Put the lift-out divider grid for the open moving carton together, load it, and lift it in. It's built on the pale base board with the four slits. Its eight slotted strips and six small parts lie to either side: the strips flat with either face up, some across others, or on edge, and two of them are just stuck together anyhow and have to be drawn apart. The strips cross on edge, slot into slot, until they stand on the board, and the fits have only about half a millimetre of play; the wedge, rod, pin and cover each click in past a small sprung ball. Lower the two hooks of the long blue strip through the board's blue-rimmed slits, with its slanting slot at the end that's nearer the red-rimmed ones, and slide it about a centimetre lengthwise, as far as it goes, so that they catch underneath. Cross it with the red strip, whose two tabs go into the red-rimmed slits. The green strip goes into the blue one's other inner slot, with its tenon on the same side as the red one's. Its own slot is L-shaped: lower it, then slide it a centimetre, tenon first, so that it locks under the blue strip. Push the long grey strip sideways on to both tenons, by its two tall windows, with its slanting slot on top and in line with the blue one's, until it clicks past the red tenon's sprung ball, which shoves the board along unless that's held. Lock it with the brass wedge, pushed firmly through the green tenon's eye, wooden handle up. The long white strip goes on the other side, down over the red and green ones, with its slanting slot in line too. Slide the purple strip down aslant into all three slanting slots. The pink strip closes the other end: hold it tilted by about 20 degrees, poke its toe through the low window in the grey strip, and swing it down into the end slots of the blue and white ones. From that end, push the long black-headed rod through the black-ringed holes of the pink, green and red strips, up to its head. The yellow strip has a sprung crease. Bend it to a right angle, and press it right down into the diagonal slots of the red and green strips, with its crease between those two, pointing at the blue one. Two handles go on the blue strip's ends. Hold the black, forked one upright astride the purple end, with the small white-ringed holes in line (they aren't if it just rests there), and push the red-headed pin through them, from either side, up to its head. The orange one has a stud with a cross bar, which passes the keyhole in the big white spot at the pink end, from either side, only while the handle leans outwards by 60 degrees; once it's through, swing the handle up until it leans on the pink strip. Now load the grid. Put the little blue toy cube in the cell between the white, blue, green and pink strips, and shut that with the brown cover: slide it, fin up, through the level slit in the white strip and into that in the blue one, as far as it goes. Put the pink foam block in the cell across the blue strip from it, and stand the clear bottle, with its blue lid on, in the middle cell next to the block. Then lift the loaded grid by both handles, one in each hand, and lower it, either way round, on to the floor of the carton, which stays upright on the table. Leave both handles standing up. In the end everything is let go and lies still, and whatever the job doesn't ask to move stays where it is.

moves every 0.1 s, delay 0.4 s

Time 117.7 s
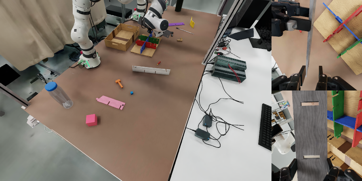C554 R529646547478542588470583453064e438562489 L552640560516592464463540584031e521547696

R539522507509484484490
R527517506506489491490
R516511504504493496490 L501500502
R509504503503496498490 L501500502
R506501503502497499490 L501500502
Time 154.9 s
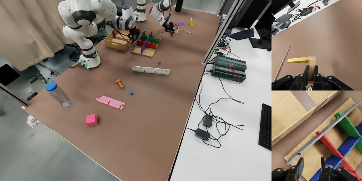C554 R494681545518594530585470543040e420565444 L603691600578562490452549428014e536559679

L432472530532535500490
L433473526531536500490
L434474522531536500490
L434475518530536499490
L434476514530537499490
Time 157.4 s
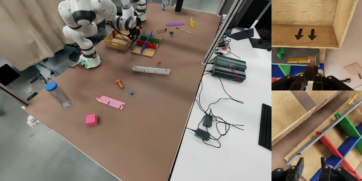C554 R494681545518594530585470543040e420565444 L510688613554582480536499593014e507546700

L498505488498501503490
L498501490498502502490
L498500491498502502490
L498500491498502502490
L499501493
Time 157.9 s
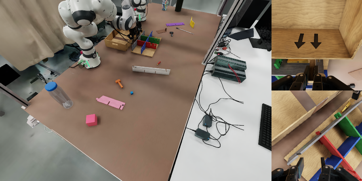C554 R494681545518594530585470543040e420565444 L511695610554582481536498593014e509549690

L500501496
L500501498
hold
hold
hold
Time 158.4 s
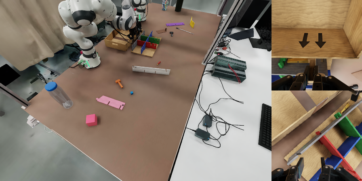C554 R494681545518594530585470543040e420565444 L511695608553582479537500593014e509549690

L501500498
L502500497
L501500495
L500500494
L500500495
L500500497
hold
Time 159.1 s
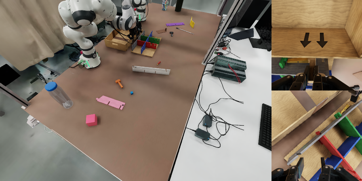C554 R494681545518594530585470543040e420565444 L511695608552583479537500593014e509549689

hold
hold
hold
hold
hold
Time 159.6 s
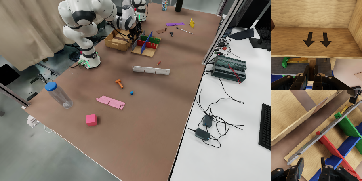C554 R494681545518594530585470543040e420565444 L511695606552583479537500593014e509550688

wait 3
L501499500
L501500499
L500500498
L499500497
L499500497
L499500498
L500501498
hold
L499501499
hold
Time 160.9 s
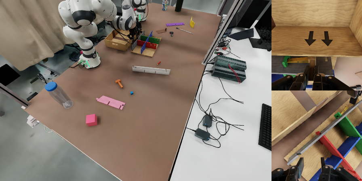C554 R494681545518594530585470543040e420565444 L511695605552583479538500593014e509550688

L498500499
L498500498
L498500498
L497500497
L497500498
L497500499
L498500500
L498500501
